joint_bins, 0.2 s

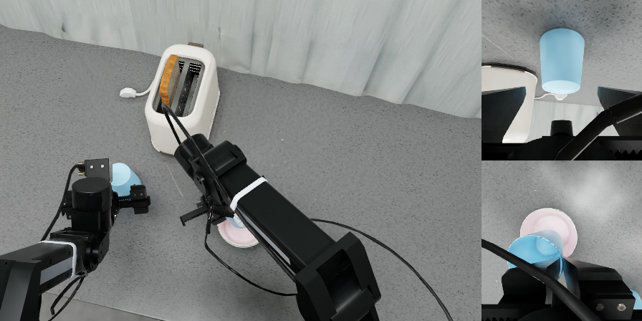R joints 42 128 107 -67 7 13, 335 28 142, 7 -6 -100, -49 87 -8, 4. L joints 0 96 30 22 -6 -8, 372 274 103, 69 11 -71, -17 98 -2, 83. Camera 64 -4 991, 41 2 -91, 9 -100 2

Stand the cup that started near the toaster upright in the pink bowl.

128 128 128 129 128 128 0 128 128 128 129 129 128 255
